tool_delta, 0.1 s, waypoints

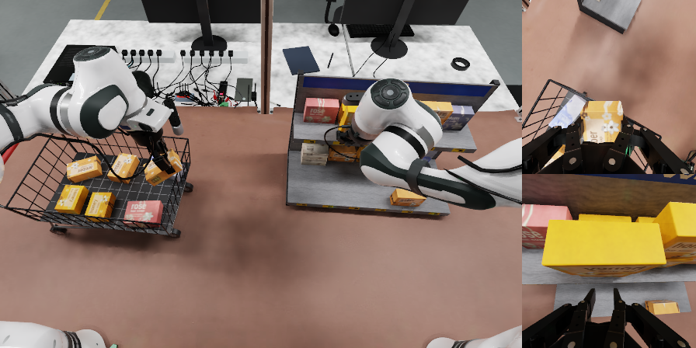R 294 723 576, 14 91 39, 99 -11 -9, 34. L -262 702 484, 18 98 -5, 35 -11 -93, 58. Camera 1011, 0 84 54, 100 0 0

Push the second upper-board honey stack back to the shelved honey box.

R528500517497502499501 L527518492500504525460
